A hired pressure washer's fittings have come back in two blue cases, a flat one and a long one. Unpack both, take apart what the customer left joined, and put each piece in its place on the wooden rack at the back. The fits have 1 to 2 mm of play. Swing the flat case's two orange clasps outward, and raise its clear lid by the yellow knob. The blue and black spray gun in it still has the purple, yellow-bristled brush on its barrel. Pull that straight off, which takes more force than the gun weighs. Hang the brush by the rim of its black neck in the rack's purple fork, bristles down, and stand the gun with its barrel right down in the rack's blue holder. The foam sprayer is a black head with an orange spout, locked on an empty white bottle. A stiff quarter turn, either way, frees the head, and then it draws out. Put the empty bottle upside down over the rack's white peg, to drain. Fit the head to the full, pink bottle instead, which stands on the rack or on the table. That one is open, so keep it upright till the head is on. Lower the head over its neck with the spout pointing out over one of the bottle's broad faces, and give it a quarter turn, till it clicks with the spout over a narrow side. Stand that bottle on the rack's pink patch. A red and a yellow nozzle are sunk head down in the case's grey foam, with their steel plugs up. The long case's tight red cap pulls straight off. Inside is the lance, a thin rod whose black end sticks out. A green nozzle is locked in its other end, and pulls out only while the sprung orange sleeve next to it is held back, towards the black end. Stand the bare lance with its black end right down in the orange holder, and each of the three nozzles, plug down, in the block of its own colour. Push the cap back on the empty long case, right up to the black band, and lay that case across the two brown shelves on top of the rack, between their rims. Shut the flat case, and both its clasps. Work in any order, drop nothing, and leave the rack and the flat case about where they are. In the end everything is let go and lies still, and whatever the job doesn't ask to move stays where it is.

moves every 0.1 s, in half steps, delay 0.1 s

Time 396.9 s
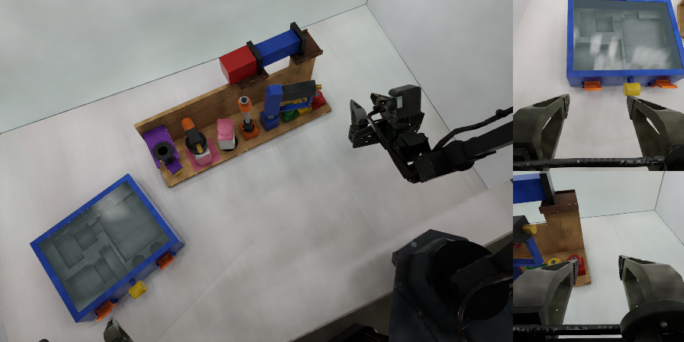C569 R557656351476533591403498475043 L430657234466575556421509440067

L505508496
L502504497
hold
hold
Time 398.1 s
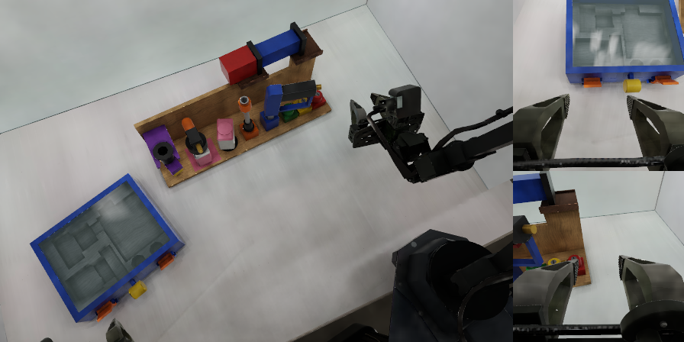C569 R557656351476533591403498475043 L430658234467576555420509440067

hold
hold
hold
hold
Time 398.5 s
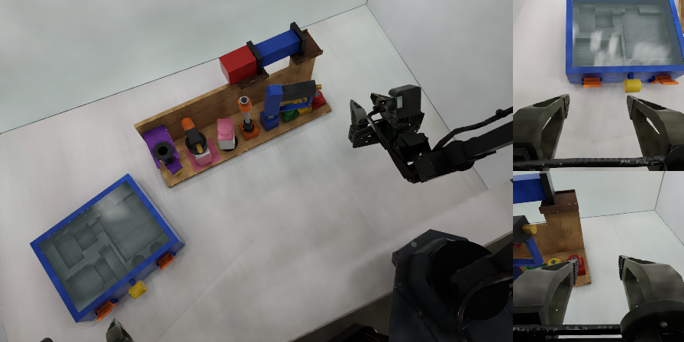C569 R557656351476533591403498475043 L430658234467576555420509440067

done
